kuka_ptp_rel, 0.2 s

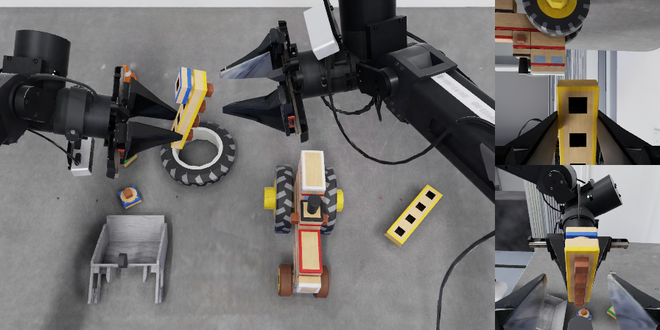R joints 24 106 93 -20 -70 -32, 351 25 302, -11 98 -17, 99 11 0, 52. L joints -7 94 75 -39 66 -124, 345 100 234, 10 -93 -34, 99 10 0, 31. Camera -3 2 716, 51 0 -86, 1 -100 1

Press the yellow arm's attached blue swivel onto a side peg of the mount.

R: PTP_REL {A1 1.18, A2 0.64, A3 -0.16, A4 2.56, A5 1.07, A6 2.07}
R: GRIP(52.0)
L: GRIP(0.0)
